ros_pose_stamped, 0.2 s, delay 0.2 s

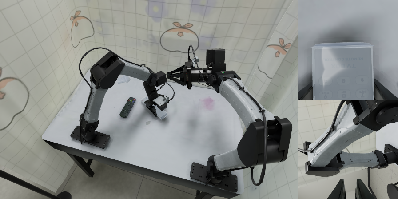R 238 -23 335, -5 97 -23, -9 -23 -97, 13. L 253 15 33, -29 -45 -84, -84 54 0, 51. Camera -295 -103 812, 61 20 -77, 31 -95 1
right_pose: {position: {x: 0.2384, y: -0.0226, z: 0.3348}, orientation: {x: -0.784, y: 0.019, z: 0.050, w: 0.619}}
right_gripper: {position: 0.0129}
left_pose: {position: {x: 0.2534, y: 0.0155, z: 0.0327}, orientation: {x: 0.461, y: -0.842, z: 0.133, w: 0.246}}
left_gripper: {position: 0.0506}

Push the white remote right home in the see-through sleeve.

right_pose: {position: {x: 0.2365, y: -0.0227, z: 0.3334}, orientation: {x: -0.783, y: 0.018, z: 0.056, w: 0.619}}
right_gripper: {position: 0.0118}
left_pose: {position: {x: 0.2572, y: 0.0279, z: 0.0199}, orientation: {x: 0.471, y: -0.844, z: 0.113, w: 0.230}}
left_gripper: {position: 0.0100}
